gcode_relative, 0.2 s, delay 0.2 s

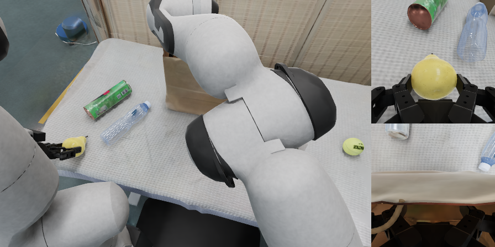R 597 168 181, -11 0 -99, -6 100 0, 85. L 244 505 51, 65 -21 -73, -6 -97 24, 66. Camera -15 6 811, 52 15 -84, 28 -96 1

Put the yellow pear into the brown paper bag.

T1 G91 G1 X3.3 Y0.2 Z27.6 A0.0 B0.0 C0.0 S84.8
T2 G91 G1 X6.0 Y-5.9 Z26.8 A2.1 B-0.6 C-6.1 S26.6
